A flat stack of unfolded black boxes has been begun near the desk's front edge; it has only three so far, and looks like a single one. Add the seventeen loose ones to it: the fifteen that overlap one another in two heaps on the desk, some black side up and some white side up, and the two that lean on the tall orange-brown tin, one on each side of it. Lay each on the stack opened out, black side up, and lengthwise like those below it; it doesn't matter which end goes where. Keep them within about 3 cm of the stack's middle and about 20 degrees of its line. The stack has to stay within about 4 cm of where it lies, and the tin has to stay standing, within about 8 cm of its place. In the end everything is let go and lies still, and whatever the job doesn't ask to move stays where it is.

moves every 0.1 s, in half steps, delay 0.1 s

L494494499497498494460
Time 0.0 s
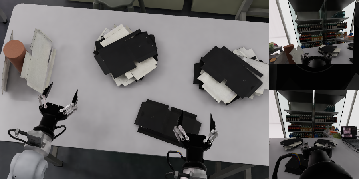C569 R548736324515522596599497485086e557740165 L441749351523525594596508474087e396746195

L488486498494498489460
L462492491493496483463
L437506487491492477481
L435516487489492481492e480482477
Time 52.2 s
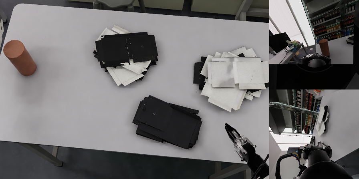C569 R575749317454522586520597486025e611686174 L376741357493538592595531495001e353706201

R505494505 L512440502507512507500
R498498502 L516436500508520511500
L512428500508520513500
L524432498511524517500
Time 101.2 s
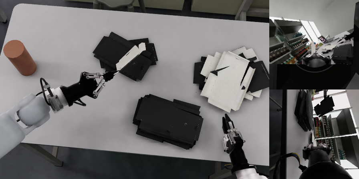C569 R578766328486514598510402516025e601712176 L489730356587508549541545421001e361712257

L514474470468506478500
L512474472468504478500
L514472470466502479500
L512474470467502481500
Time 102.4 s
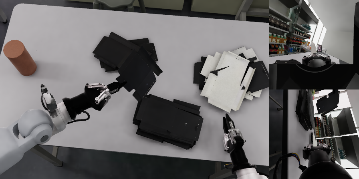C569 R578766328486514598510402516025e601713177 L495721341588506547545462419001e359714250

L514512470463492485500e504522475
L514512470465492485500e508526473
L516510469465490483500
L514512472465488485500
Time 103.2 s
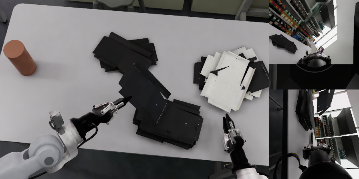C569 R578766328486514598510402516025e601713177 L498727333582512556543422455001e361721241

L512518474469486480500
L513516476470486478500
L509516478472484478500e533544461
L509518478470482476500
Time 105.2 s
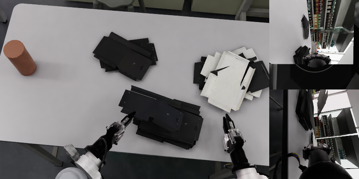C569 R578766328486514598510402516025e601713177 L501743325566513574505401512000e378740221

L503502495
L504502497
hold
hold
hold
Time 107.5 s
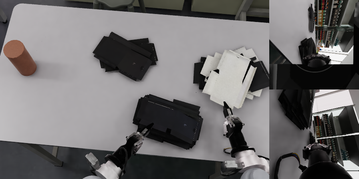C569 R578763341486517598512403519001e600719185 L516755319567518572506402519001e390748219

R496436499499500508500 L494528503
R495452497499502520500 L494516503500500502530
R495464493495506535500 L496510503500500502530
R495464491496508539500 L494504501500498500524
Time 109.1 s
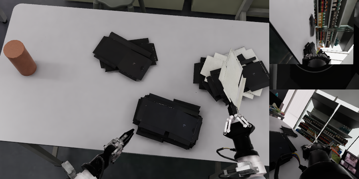C569 R575736335488508599584447515001e593720172 L498752312568520571510402517027e373735210

R487468480500500538500 L496486513526516524500
R489470479500500540500 L496500515526518524500
R489472479500498540500 L496504515524520523500
R491472481498498539500 L495502519526518522500
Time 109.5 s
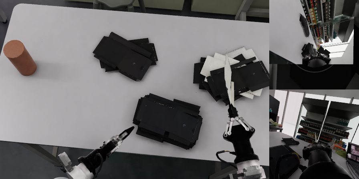C569 R572730331486505599595474515001e589722168 L498749314573519565527404498024e368732217

R489474481496498539500 L493502521530518522500
R489472481494496539500 L495504523530518522500
R489472479493494537500 L494506525530518522500
R489470481493494537500 L494502527529518520500
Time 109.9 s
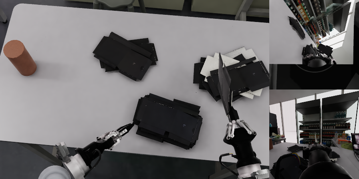C569 R571725327482504598598503518001e586722164 L498749317579518559539411474024e364727225

R489474481491494538500 L490506530529516520500
R489472481489494536500 L491506534531516518500
R489472479489492536500 L493508533533516517500
R487472480487492536500 L491512536533514517500e504500524
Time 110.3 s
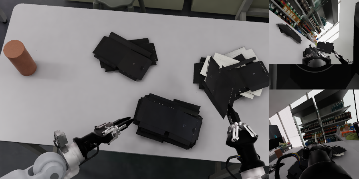C569 R569720324476505597593531521001e584722161 L497749323584516552544425451024e362725232

R489474481485492535500 L491512534533514515500e506502523
R489474481485492535500 L491510536533512515500
R491478481485492533500 L491510538533512515500
R491488481483492533500 L493510535533514515500
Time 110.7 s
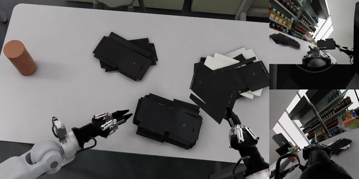C569 R566716320469509595580557521001e583721159 L496751328588514546545445430024e363725237

R491494481483492533500 L491510538535512515500
R491502483481490533500e527464492 L493508537534510513500
R493508483480490531500e541448492 L495510535532510513500
R494518485478490530500 L493510535535510515500
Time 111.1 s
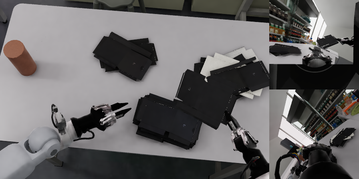C569 R564715317460511591561577517001e585717158 L495753335590512541543468415024e365725243

R494522485476492530500 L493510535535510515500
R496518488476492530500e545444503 L493510535535510515500
R497518490478490530500e556428508 L493510535535508515500
R497526490476490530500 L493510537535508517500
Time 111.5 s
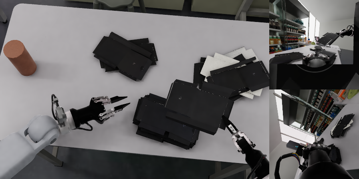C569 R562718314449515585538592506001e593707159 L494755342592512537537499407024e368725249

R499526490476492532500 L495510535533508517500
R501536494482494525500e541444520 L495506537533508517500
R500552498485496518500e546438523 L495508535535508517500e517506522
R499544496489496508500 L493508535535506517500e517506520
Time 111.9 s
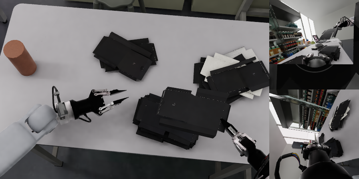C569 R562724313443516580520598495001e600698162 L494758348593516534529527408024e370725255

R499520496 L491506538533506515500
Re517468508 L492504540533506517500
Re520460509 L495506537533506519500
L495506535533506517500
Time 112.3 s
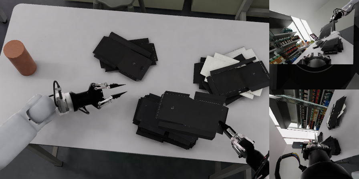C569 R562727313442516580519598494001e604694164 L493759353592519534521548415024e373725258

L495506535533506517500
L495508533533506517500
Re518464511 L497506531535508517500
Re520458513 L496508529533508519500
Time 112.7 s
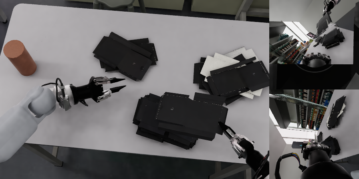C569 R562726313442516580519598494001e605691165 L492762360591523534507572431024e375725263

R498504498 L496506529533506517500
L497504523535506517500
L497508519533508517500
Re511474508 L498508514533508515500
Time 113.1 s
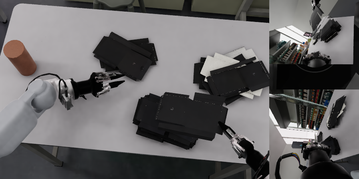C569 R562727313442517579519598493001e607687166 L491764364589528535493586450024e377724266

Re514470510 L498508516535508515500
L501512508522506511500
L501512504511504504500
L500512502506502501500
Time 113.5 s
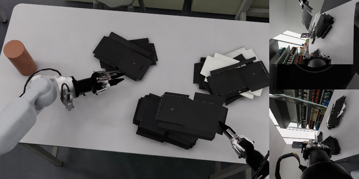C569 R562727313442517579520598493001e608684167 L491766366589528536484593466024e378724268

L500514502506502501500
Re509478509 L500514502507502503500e498488510
Re509478509 L500516500e496484513
L496508501
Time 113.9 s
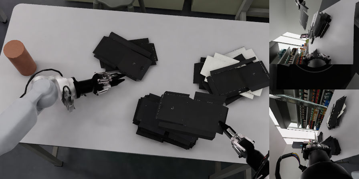C569 R562727313442517580519598494001e609683167 L491769366589528536483594470024e378724269

L496504501
L496498503
L496498503
L496498503
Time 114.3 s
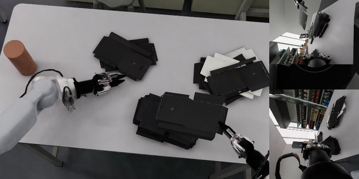C569 R562727313442517580519598493001e609682168 L491770366589529536482594470024e378722270

L496498503
hold
hold
hold
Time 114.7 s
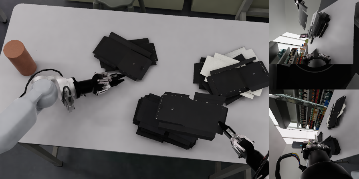C569 R562727313442517580519598493001e609682168 L491769367589529536482594470024e378722270

hold
Re488526488
Re477552479
Re470566476
Re466570479
Re461576480
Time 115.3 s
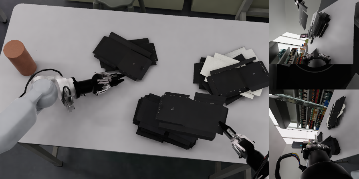C569 R562727313442517580520598493001e605691164 L491769367589528536482594470024e378722270

Re457582482
R496500501e452586487
R494500501e448588490
R494500503e447588496
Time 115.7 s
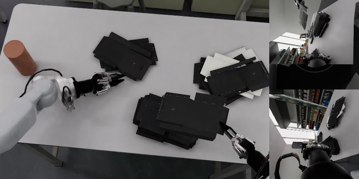C569 R563727313442517580520598493001e599702162 L491769367589528536482594470024e378722270

R494500503e447582500
R494500501
R496500501
R496504499
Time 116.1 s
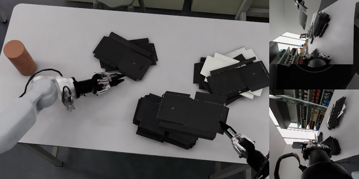C569 R562727313442517580519598494001e594710162 L491769367589528536482594470024e378722270

R496502499
hold
hold
hold
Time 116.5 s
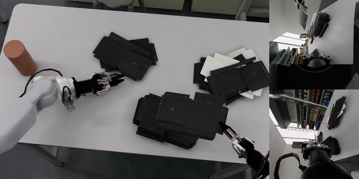C569 R562727313442517580519598493001e593712162 L491769367589528536482594470024e378722270

hold
hold
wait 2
R477516508501502504500 L508504499499498504500
R452532515501504508500 L514506500497498509500
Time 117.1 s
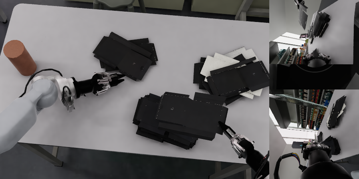C569 R561728314443517580519598493001e593712162 L491770367588530537482593469024e378722270

R459524510501502506500e521480507 L516502496
R463526510503502506500e536466513 L516502498499500504500
R455544511501500504500 L518512497497498505500
R455550507497500507500 L520508497497498505500
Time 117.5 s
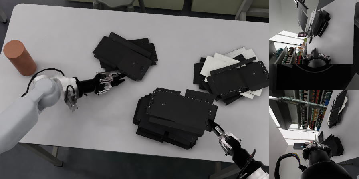C569 R553733316443513581515599495001e594711164 L492771367586534538478592468024e378722271

R479550507 L529504504e511494519
R492564503e515496518 L540498510e520496525
R500550502e525480518 L533498505
R503548495 L525500504
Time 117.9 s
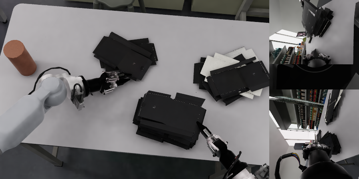C569 R548744317443512582513599494001e595714167 L498771369586535538477592467024e381722274

R507550495 L526504508
R509560495 L523500507500500500476
R510554499e511500517 L510502500500502500476
R508548499e515496518 L502504500500500500485
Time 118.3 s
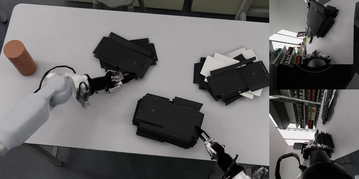C569 R549753316443511582512599495001e596714169 L501771370586535538477591467001e384722275

R506546499
R504530499500502500530 L504480497
R504514501500502502530 L505456495e483478507
R506504499500500502523e513488508 L502428500e477472508
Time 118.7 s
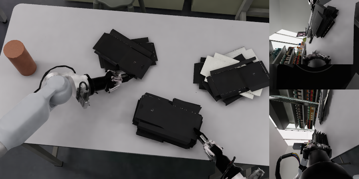C569 R549759316443512582513599495014e597714171 L501770370585535538477591466001e383722275

R506500499500500500507e520482509 L500420500
R506502499 L502434498
R523502489 L510438484504498497500
R539502480 L518440469504496497500
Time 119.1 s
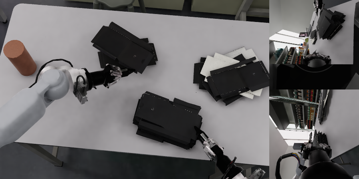C569 R550759315443511581512599495029e599712171 L501756369585535539478592466001e378717275

R544506481 L521448465504498497500
R540498486498504498495e522462499 L525468454504498497500
R539490490498504498495e524458498 L530482441504496497500
R537486490498504498500 L536486428503496495500
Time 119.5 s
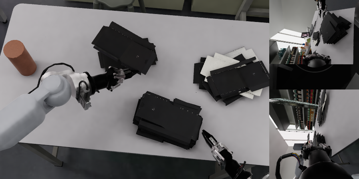C569 R558758312444512582512599494027e601707170 L505749363584533542480593468001e375716273

R548494511498510500500 L538486428
R559502530498514498500 L536490430502498498500
R569506542495516497500 L534488432504498497500
R547502529498512498500e508498515 L523492452
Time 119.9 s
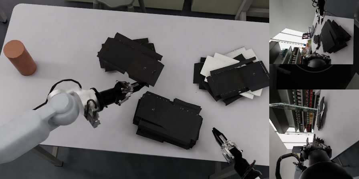C569 R568758316451515586512599490025e603705171 L512746349583530546483594470001e373719268

R547500529500510498500 L523494452502498498500e501518482
R554504534498510500500 L527490449e503522479
R567504543498512498500 L538486430501498496500
R547502527498508498500 L525486454
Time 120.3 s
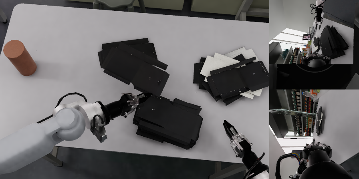C569 R577758322457515589512599489025e604705174 L516745341583529548484594470001e373721265

R547502527498508498500 L525492452
R556504536498508498500 L528490445502496498500
R569504544498510498500 L540488429502498498500
R549502529498508500500 L530492447
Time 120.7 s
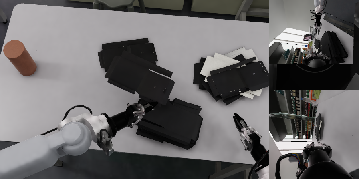C569 R588759329463517591512598486025e605708179 L522743330581527551486595472001e375725263

R547502527498508500500 L525492452502498498500
R556506534498510498500 L526492446504496497500
R569502542498512498500 L541492423501498496500
R547502527498508500500e508502523 L527492451
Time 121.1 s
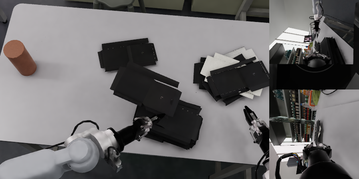C569 R597760335467519593512598484025e605710183 L526742322580526554487596473001e377728261

R547502529500508500500 L522500460500500498500
R558506536498510498500 L516508469504496497500
R571502542498514500500 L522512456504496497500e523536466
R547500527498510500500 L515508467e517532467
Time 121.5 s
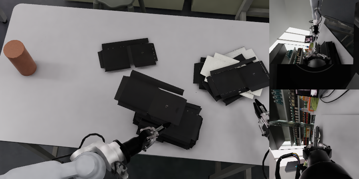C569 R608760342474520595511598482025e606712189 L530743314579523556489596476001e380732258

R544504526498508500500 L508502485
R551504531498510500500 L500494502
R555502532498512500500 L502496500
R544502526498510500500e504502526 L502496500e506512483
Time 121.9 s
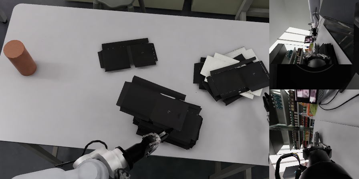C569 R615761347479522595510597480025e605715193 L531744312579523556490596475001e382735255

R533502517498506500500e505496519 Le507514479
R524510513498506500500
R522512509500506500500
R515516506500506500500
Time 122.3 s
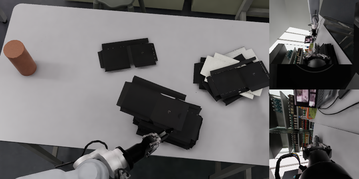C569 R621762351484523596508597478025e605716197 L531744312579523557490596475001e383737253

R515514506498506500500
R513512506 Le507514479
R513512506500504500500 Le507514477
R513512504500506498500
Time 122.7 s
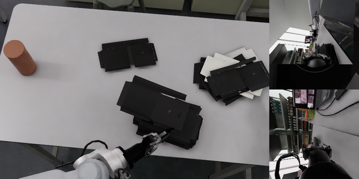C569 R623765352486523596508597478025e604718199 L531743311579523556490596475001e383738252

R510510502
R506504501
R504502501
R504502499
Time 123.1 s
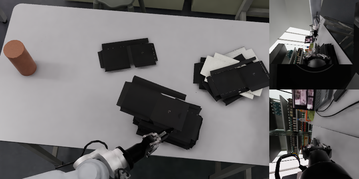C569 R624766353488523597508597477025e604719199 L531743312579523557490596475001e383738251

R504502499
R504502497
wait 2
R501508506 L527510492500502498500
R498514514500502498500 L554518482
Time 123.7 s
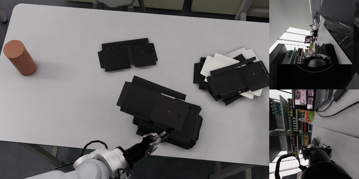C569 R624766353488524596508597477025e604719199 L532743312579523556490596475001e384739250

R496508513 L544520483498502498500
R498506512500502498500 L540528484496504499500
R500508514 L547540487e544528483
R498510512500502498500 L548540483e546528481
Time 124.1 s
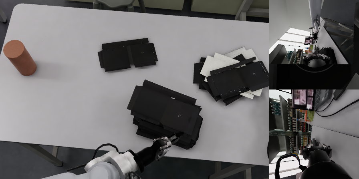C569 R624768356490524597509597477025e602721202 L543748308581522554491596475001e392744250

R499506520 L527550490
R497502531 L510560497
R497498535 L502548498498502502530
R497498531 L500524498498502502530
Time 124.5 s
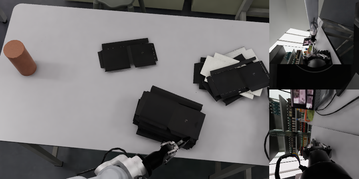C569 R623769360491524597510597477025e601723206 L546757306581522554491596474005e397747247

R498500516500500500475 L500504500500500500524
R499500506500500500475 L500504498500500500508
R500500502500500500484 L504504473
L510504446e505512465
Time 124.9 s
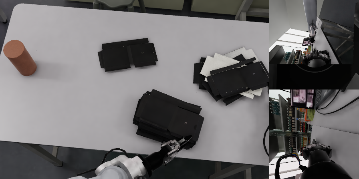C569 R623769362491524597510597477000e601724208 L546757306581522554491596474029e397747246

R500476500 L517498423e509516452
R500454500 L516492421
R502456502 L512492446
R492444499 L508462471500502498506
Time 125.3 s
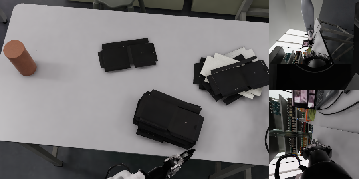C569 R623765363491524597510597477000e602722207 L549757294581522554491596474029e398749240

R481430497 L502432486500500500506e514508486
R457430494 L483430509504496499505e503504479
R434458490502500502500 L460452532506492497500
R419482486 L446474544506490501500
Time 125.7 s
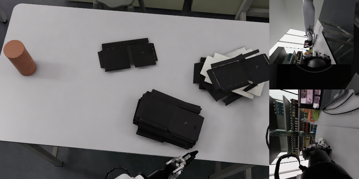C569 R617754361492524597509597477000e604719202 L546746294580521556491597476035e398750237

R423480487 L444482545507492503500
R426480489e489512477 L442484547504494501500e465488481
R425484487e485516480 L441490551504494501500e464486477
R448488490 L457494537502494502500
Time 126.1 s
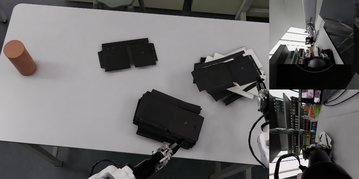C569 R604751359492524597509597476000e603720198 L536743302577520560491597479035e392747236

R448486492 L457494535504496501500
R444484490 L449492538504496501500
R426482489500500502500 L439492552504494501500
R446490490 L459492535
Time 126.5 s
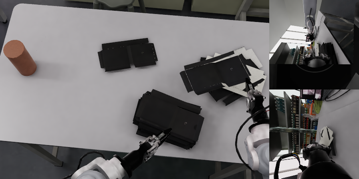C569 R594748357492524597509597477000e601721196 L527742310575520563491598480035e386744235

R444490490 L457492535504494501500e477486493
R440490489 L449492540504494501500e473482492
R423486487 L440492547504494501500
R446490490 L457494535
